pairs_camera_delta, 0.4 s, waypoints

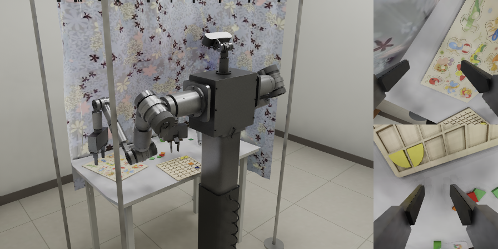R -72 152 1974, 0 94 34, -93 13 -33, 35. L -460 183 1738, -3 94 35, 16 -34 93, 80. Camera 868, 0 -94 -34

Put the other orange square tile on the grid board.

R: position x=-62 y=-16 z=+42 rotation rx=-0.1 ry=+22.2 rz=+8.0 grip=-1 | L: position x=+0 y=+0 z=+0 rotation rx=+0.0 ry=+0.0 rz=+0.0
